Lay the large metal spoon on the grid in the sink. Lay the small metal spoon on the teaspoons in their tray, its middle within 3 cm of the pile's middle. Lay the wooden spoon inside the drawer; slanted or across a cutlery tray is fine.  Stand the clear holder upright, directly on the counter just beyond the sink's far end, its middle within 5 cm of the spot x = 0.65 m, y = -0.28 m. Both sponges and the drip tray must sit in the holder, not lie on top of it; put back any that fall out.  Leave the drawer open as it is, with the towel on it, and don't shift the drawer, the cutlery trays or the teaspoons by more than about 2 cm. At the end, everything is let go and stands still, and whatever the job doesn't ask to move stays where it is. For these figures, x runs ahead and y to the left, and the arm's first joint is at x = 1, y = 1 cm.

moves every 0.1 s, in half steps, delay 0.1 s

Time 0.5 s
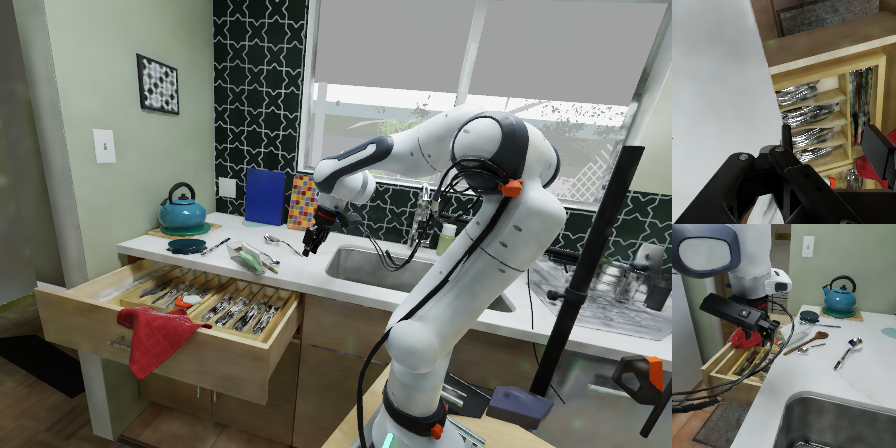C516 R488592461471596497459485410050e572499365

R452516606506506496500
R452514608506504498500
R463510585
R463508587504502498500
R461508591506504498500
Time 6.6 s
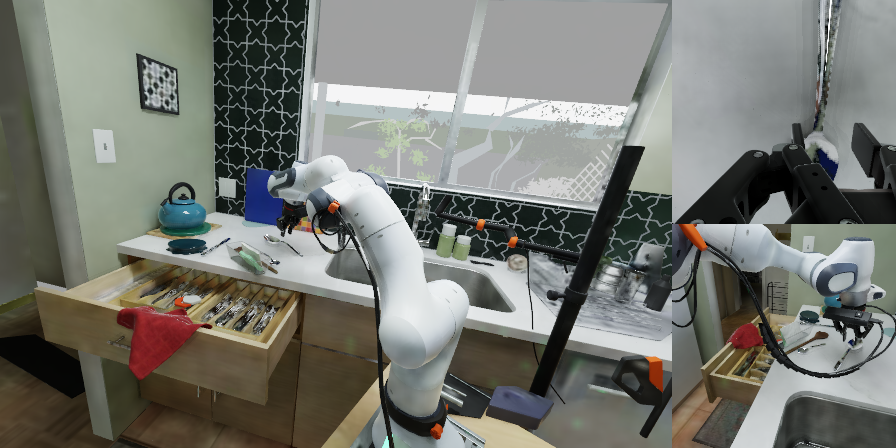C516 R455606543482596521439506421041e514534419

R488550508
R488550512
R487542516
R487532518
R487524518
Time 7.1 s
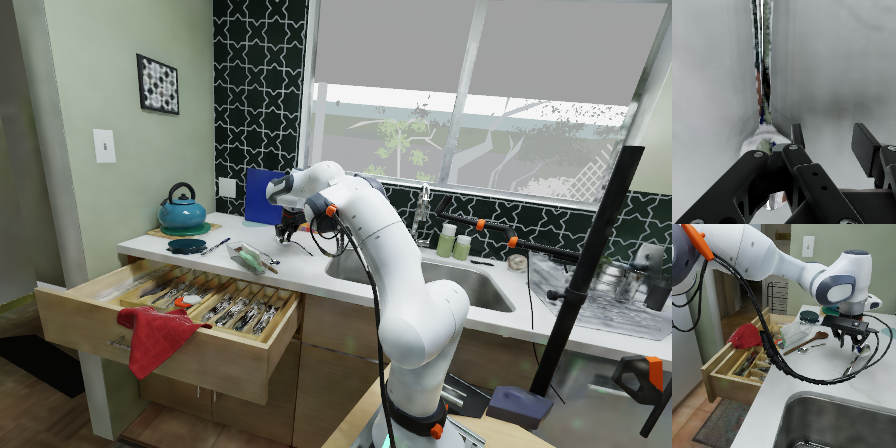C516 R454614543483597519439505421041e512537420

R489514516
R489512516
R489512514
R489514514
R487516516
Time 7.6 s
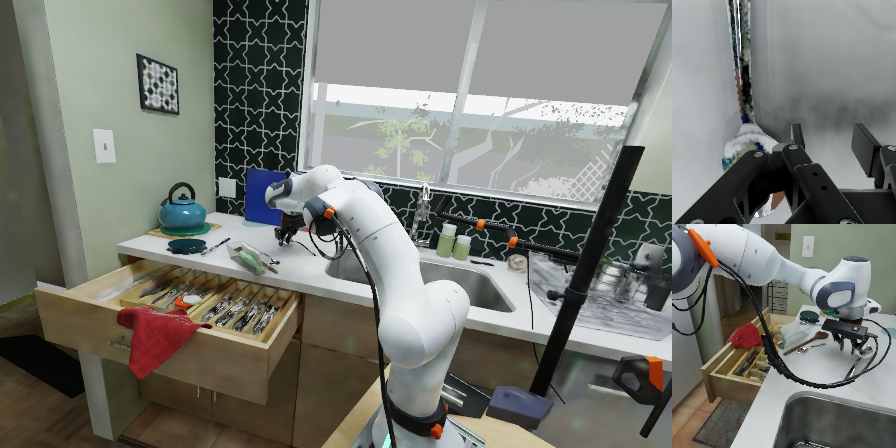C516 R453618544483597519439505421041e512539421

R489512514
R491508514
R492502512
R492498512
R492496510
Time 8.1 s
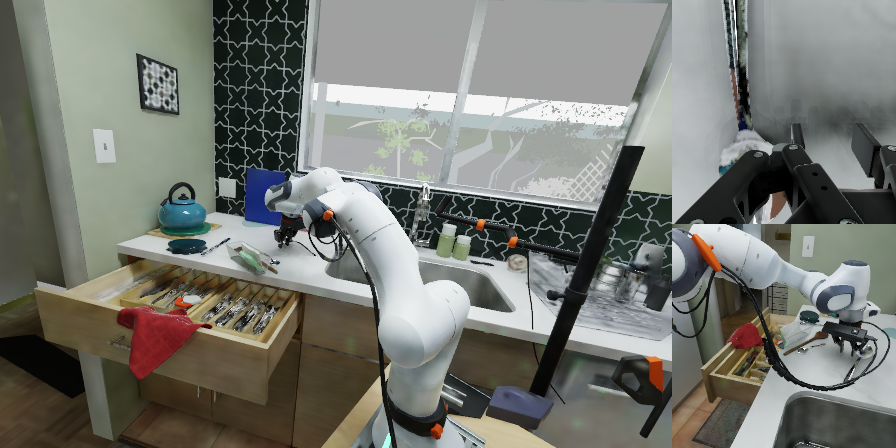C516 R452620544483597520439505421041e511541422

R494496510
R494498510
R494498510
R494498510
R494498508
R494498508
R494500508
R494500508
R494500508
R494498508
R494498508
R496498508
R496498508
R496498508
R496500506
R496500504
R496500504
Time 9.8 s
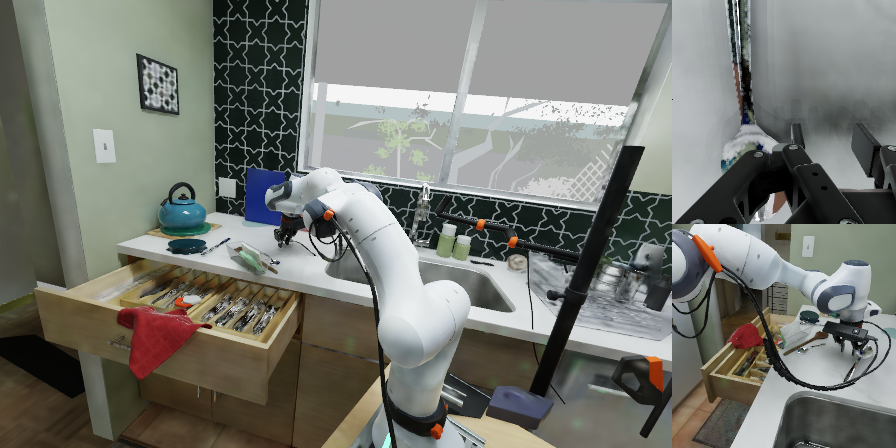C516 R452620545482596520439505421041e512541423

R496500504
R498500504
R498500504
R498500504
R502476498
R506454494500496502500
R522434493498496502500
R538422489496496504500
R564434492492496504500
R582452499492496502500
R588482503490498502500
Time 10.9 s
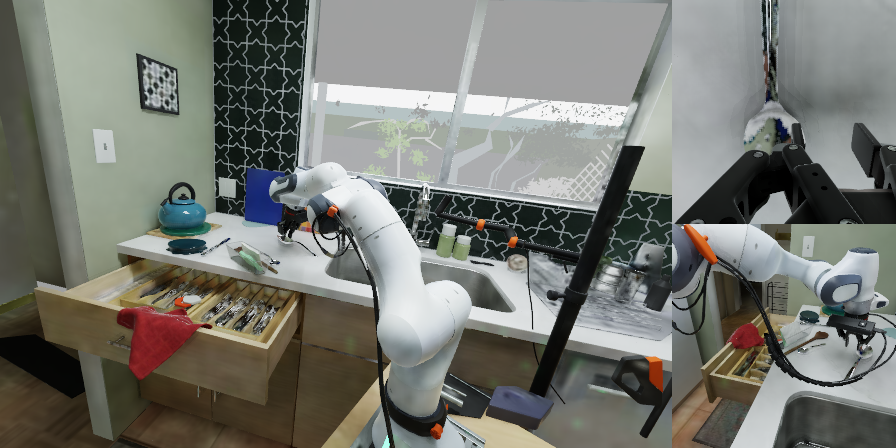C516 R456611547480596521440504420041e514538423

R582506503490498502500
R558514496492498502500
R528526491494496502500
R507532486494496502500
R494536488496496502500
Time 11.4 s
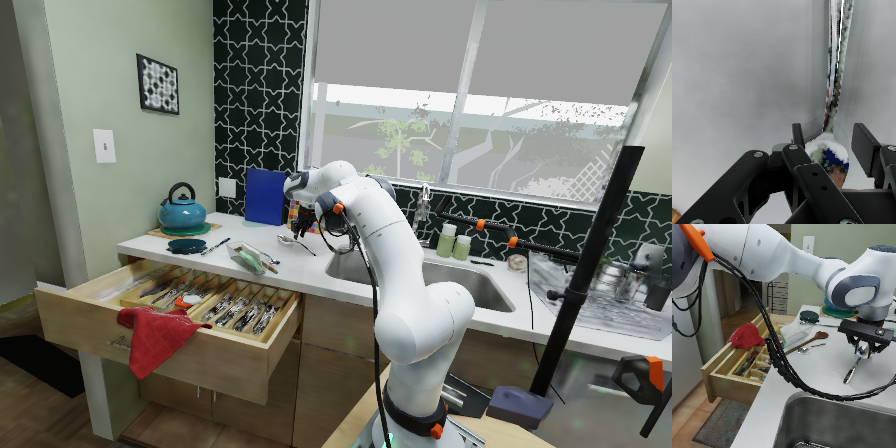C516 R468611551479596518439502421041e519537425

R494536492
R498528496
R500522500
R500518500
R498518500
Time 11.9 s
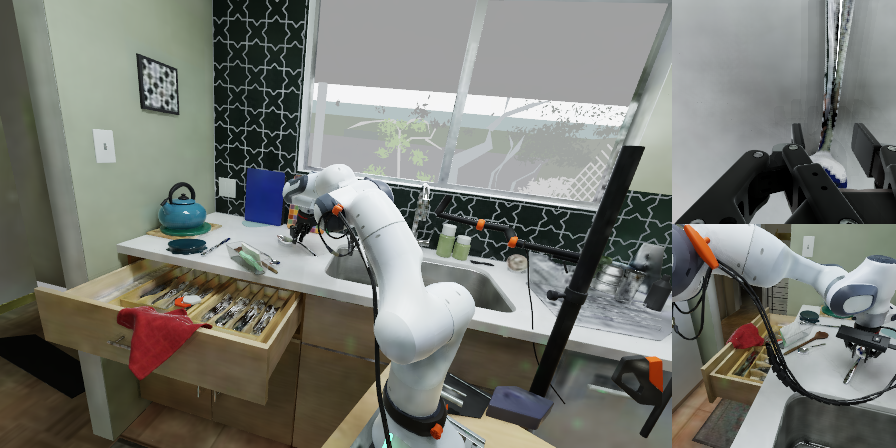C516 R467616550479596516440500420041e518539426

R498520502
R496520502
R498516502
R498510502
R500504500
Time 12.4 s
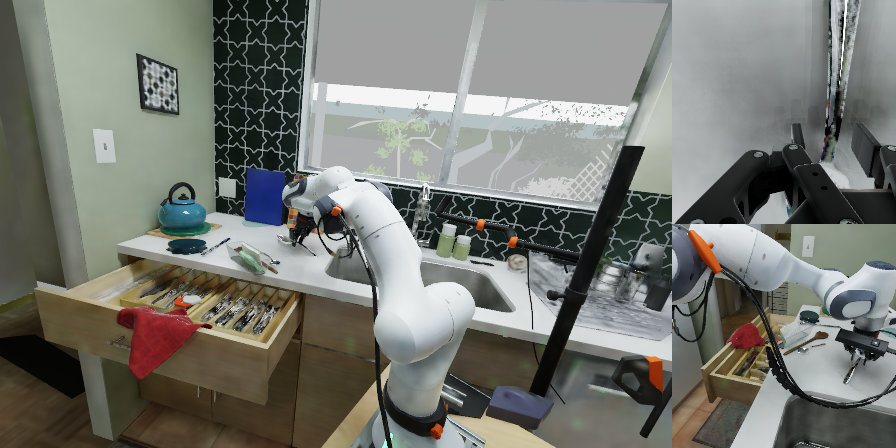C516 R467620550479596516440500420041e518540426

R500500500
hold
hold
R500500500500498502460
R500500500500498502460
R500500500500498500461
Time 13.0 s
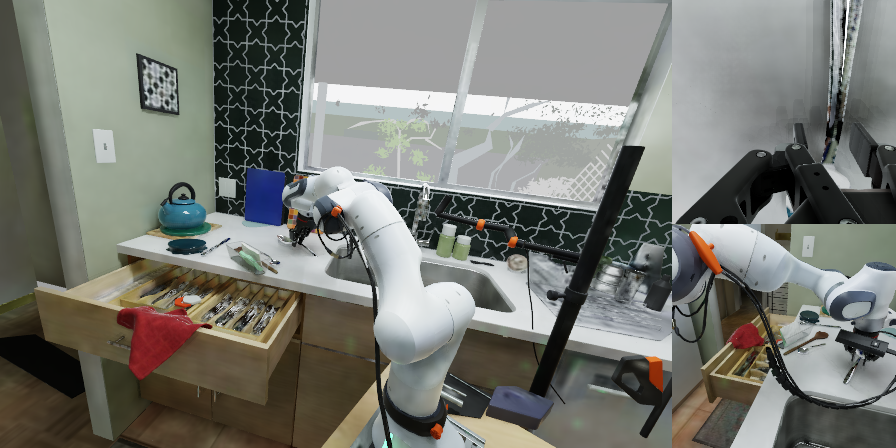C516 R467620551478596516440500420033e518540427

R500500500500498500472
R498500500500498500481
R498500500500498500489
R498500500500498500490
R498500500500500500490
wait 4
R504472498
R510446496
R537434487
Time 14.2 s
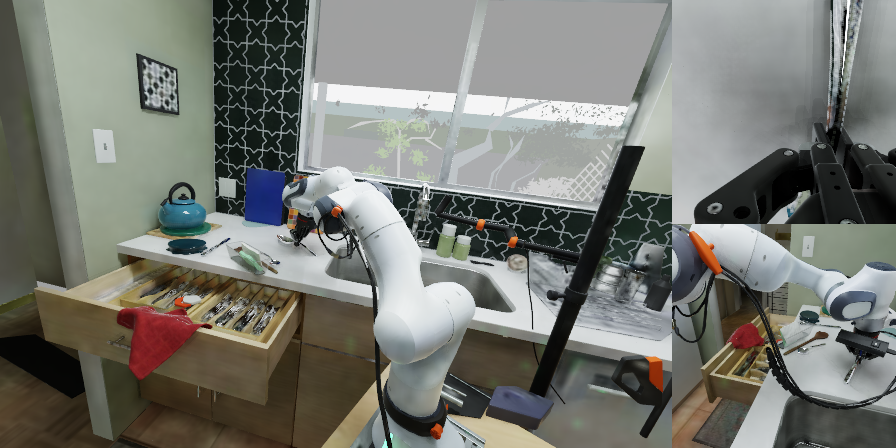C516 R467619551478596516440500420010e518540426

R563428474
R581434463
R598452450
R606472438494498496490
R611486432494498496490
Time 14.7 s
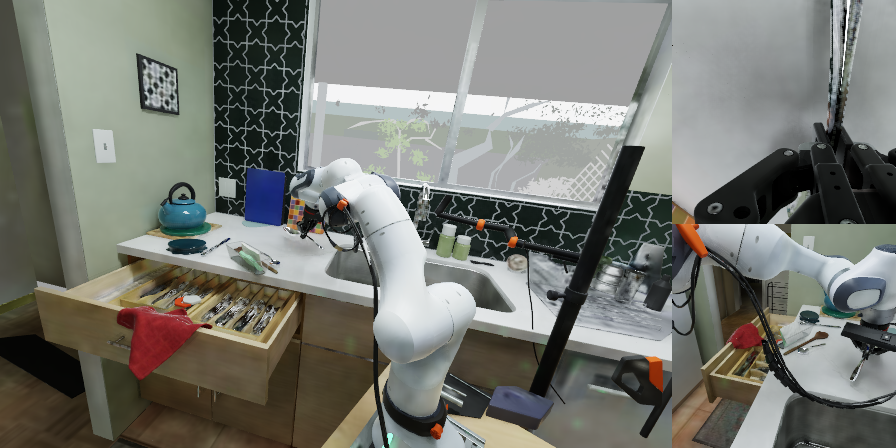C516 R475609551477596518440501420010e522533424

R588492439
R588496441
R592498441
R602500442
R586498447
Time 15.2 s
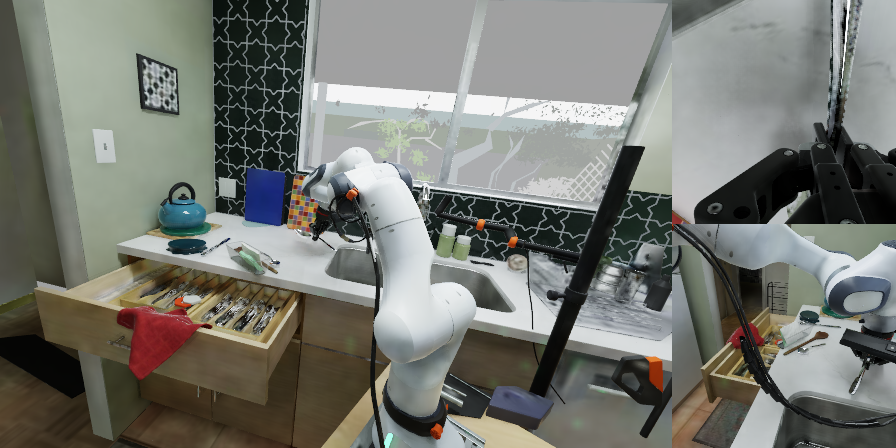C516 R490609546477596516440499420010e527524419

R588496445
R590496443
R600498442
R582496447
R586496445
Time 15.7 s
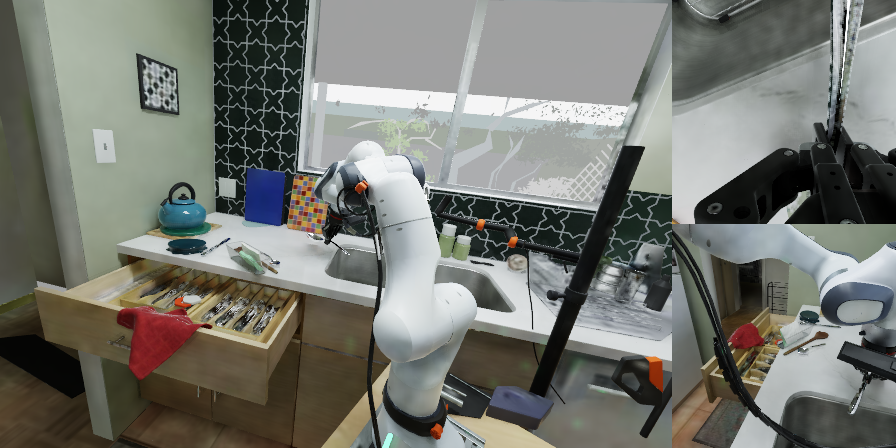C516 R504610541478596516440499420010e532518415

R588496445
R598498442
R582498449
R584498447
R586498445
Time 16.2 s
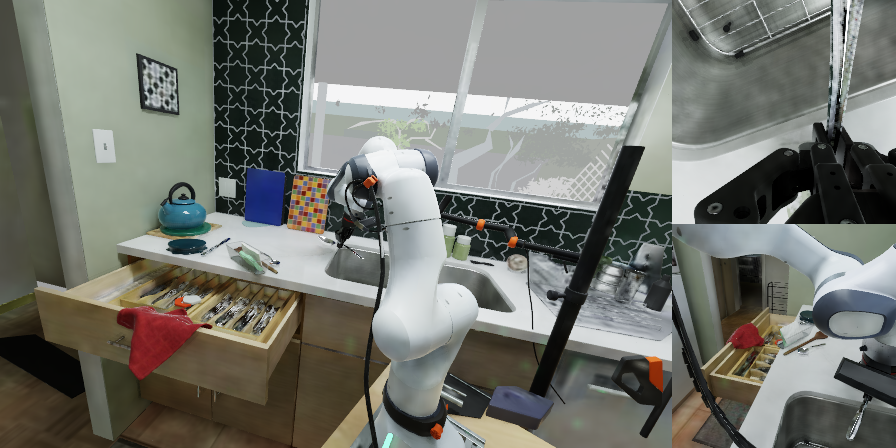C516 R518611536478596516440499420010e537514411

R594498442
R578498447
R580498447
R582500445
R592502443
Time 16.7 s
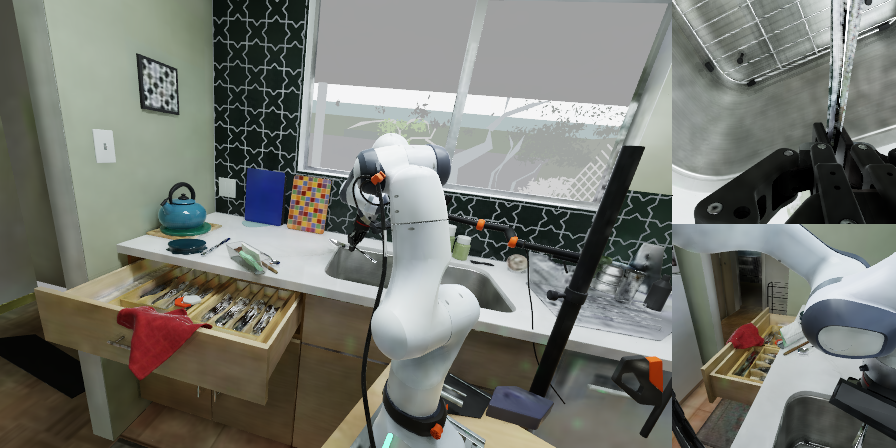C516 R532612531478596516440500420010e542510408

R576502449
R576514449
R572528451
R578540449
R560532456
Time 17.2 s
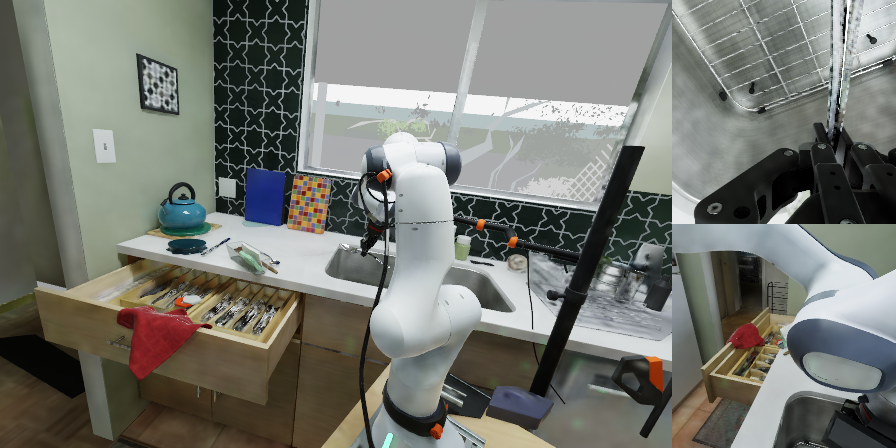C516 R546615527479596516440500420010e545508406

R545546462
R533560467
R531578471
R525566477
R519576483
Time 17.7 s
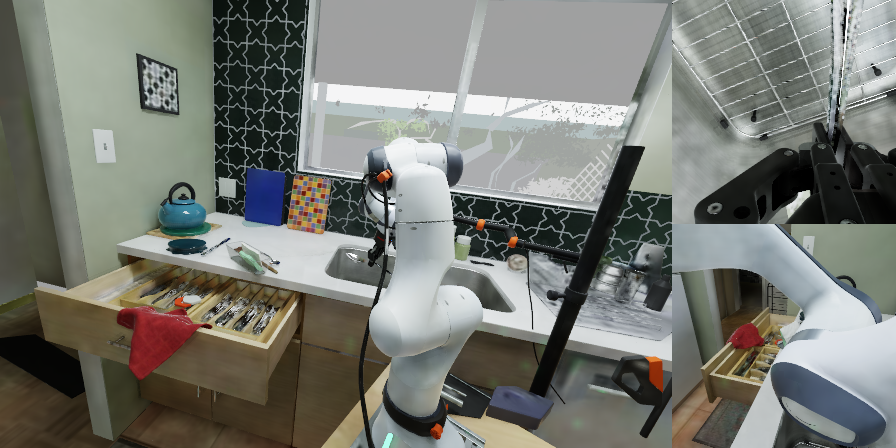C516 R554625522478596516441500420010e547509407

R510580488
R504592490
R506574490
R508578492
R508580494
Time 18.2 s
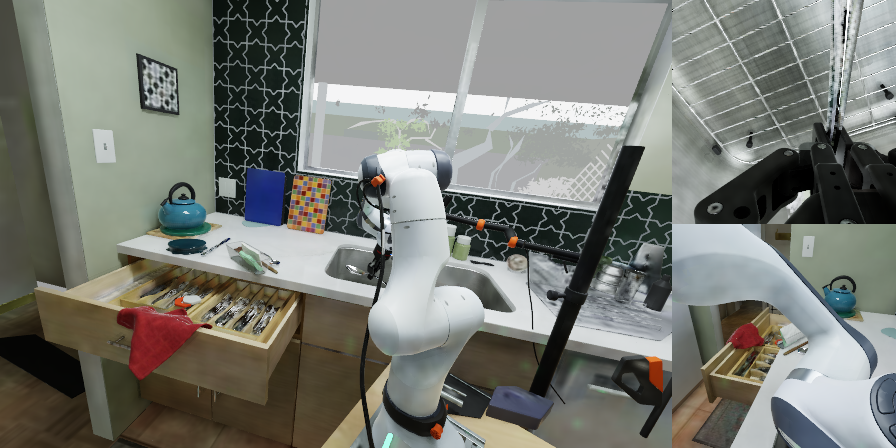C516 R555640521478596515441499420010e544514414

R506582494
R508570496
R508562498
R508552502
R506544504
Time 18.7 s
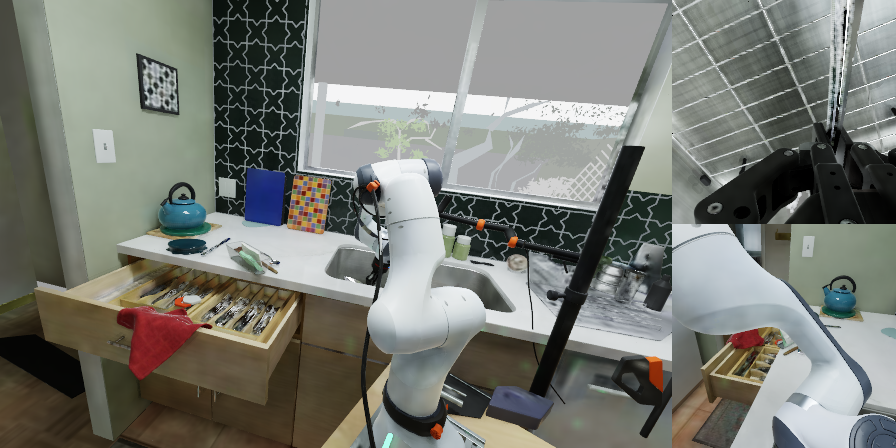C516 R555654520478596515441499420010e543520420

R508538504
R508532502
R508526502
R508520502
R508518502
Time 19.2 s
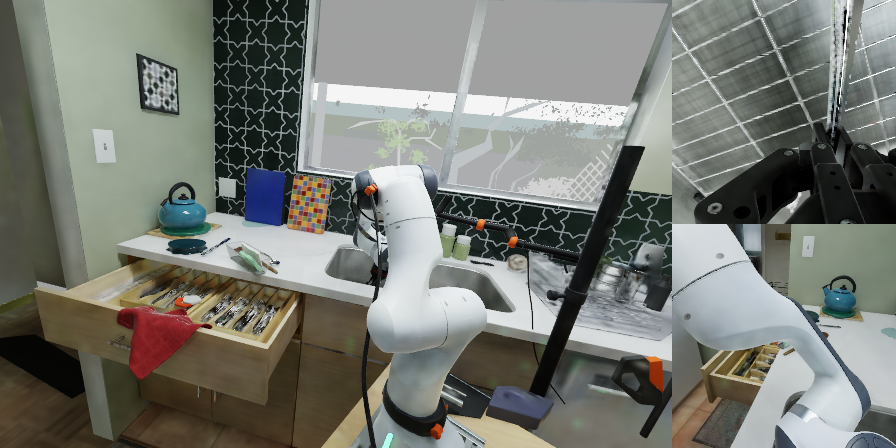C516 R555661520478596515441499420010e543523424

R508516502
R508516500
R508512500
R508506500
R506502500
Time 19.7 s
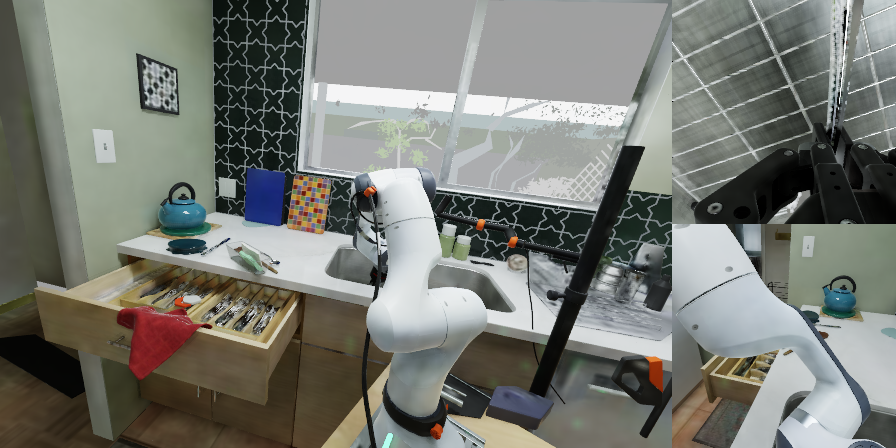C516 R555664520478596515441499420010e543525426

R506498502
R506496500
R508496500
R508498498
R508498498
R508498498
R506498498
R506498498
R506498498
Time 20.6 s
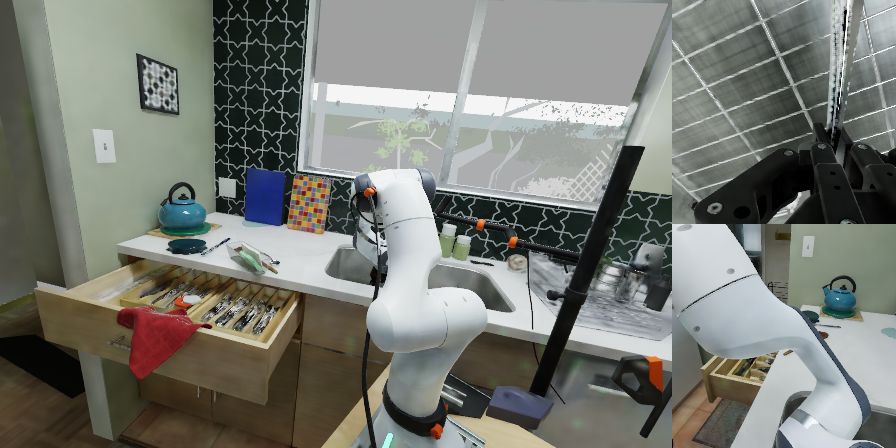C516 R555665520478596515441499420010e543526426

R504498496
R502498496
R500498496
R500498496
R500498496
R500498496
R500498496
R500498496
R500498496
R500498496
R500498496
R500498496
R500498496
R498498498
R498496498
R498496500
R498496500
R498502500
R498508500
R498510500
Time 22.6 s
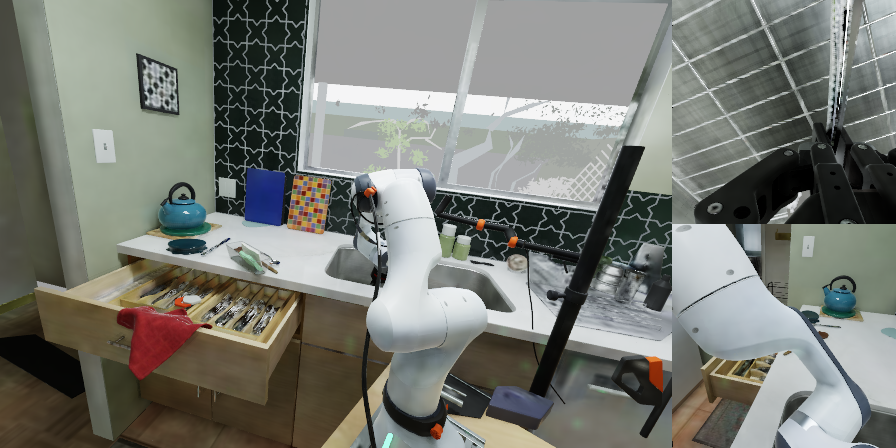C516 R556665520478596516440500420010e543526426

R500514500
R500520500
R502520502
R502524504
R502526504
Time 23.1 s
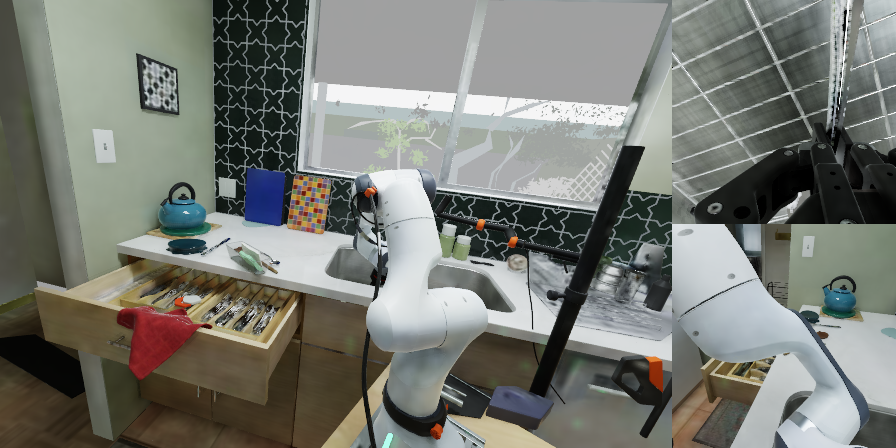C516 R556666519478596516440500420010e543526427

R502522506
R502524508
R502524510
R502522510
R502524512
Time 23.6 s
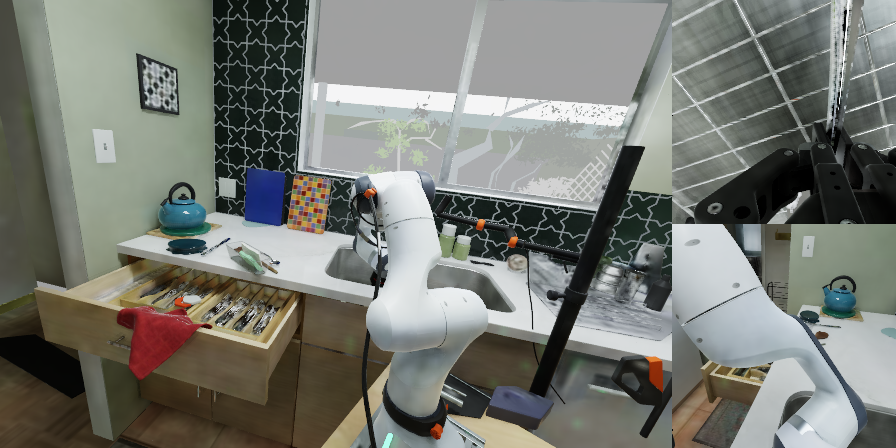C516 R556669519478596516440500420010e543527428

R501526514
R501524516
R501524516
R501526516
R501524516
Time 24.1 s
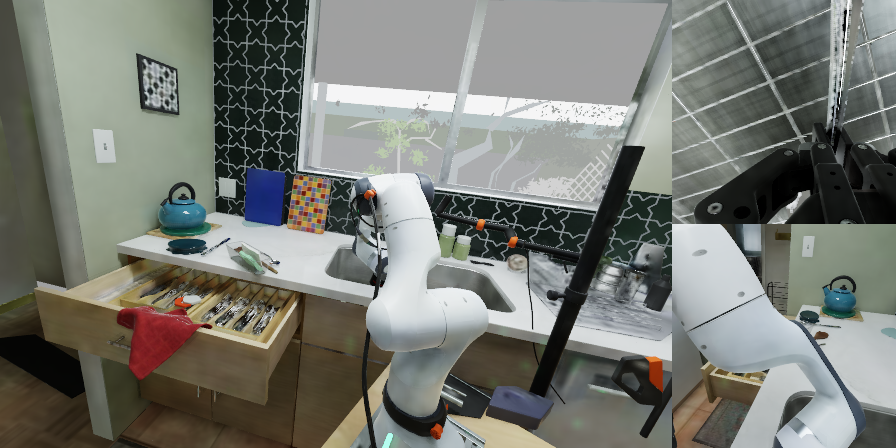C516 R556672518478596516440499420010e543529429

R501520516
R500500500
hold
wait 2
R500500500500500500540
R500500500500500500540
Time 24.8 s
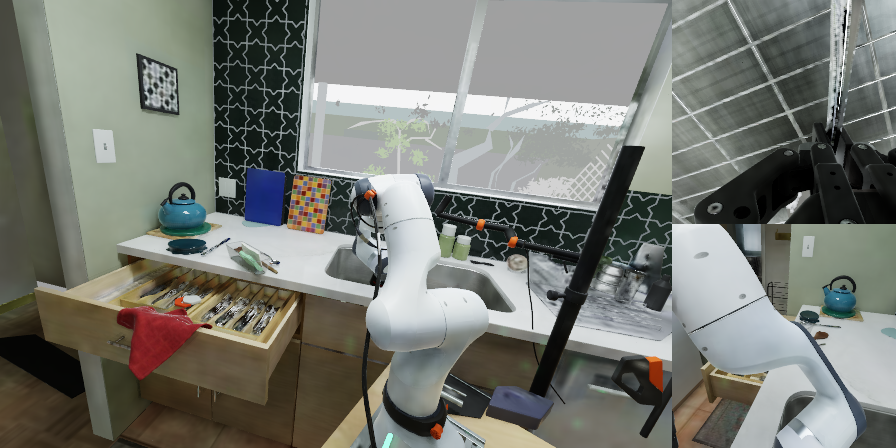C516 R556672519478596516440500420010e543529429

R500500500500500500540
R500500500500500500540
R500500500500500500540
R500500500500500500540
R500500500500500500540
